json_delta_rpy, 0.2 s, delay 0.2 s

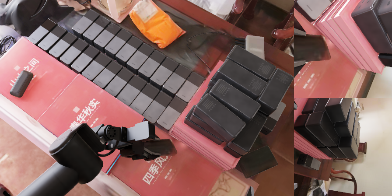R 355 -231 240, 95 12 -28, 12 -99 0, 107. L 408 82 97, 19 -68 -71, -96 -28 1, 42. Camera 207 55 994, 37 10 -92, 25 -97 0

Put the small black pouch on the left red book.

{"left": {"position": {"x": 17.9, "y": 49.8, "z": 12.6}, "rotation": {"roll": -0.1, "pitch": -0.2, "yaw": 2.8}, "grip": 0.00}}
